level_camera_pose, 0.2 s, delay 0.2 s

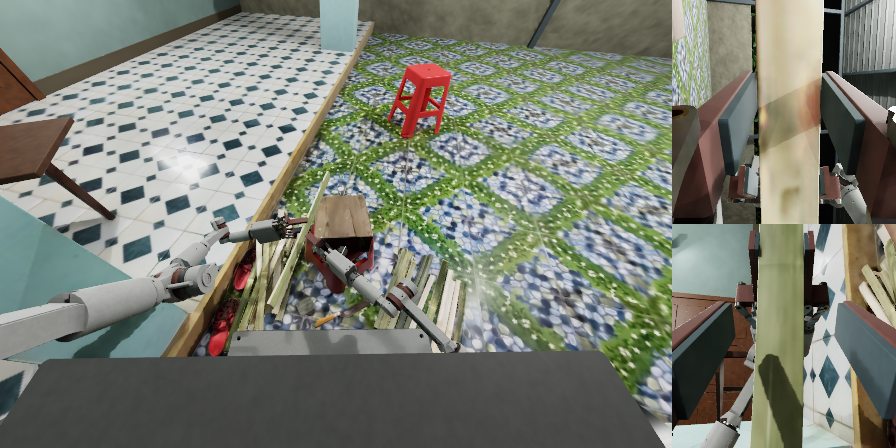R -66 624 410, -64 22 74, 26 96 -6, 55. L -94 634 491, 97 -25 4, -26 -96 6, 34. Base. Camera 1095, 1 79 62, 100 -2 0
R484656353436522574526596494055 L476659373597475504474404506034 B500500500

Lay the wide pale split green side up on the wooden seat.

R482657353436522574526596493056 L477659373597475504474404506016
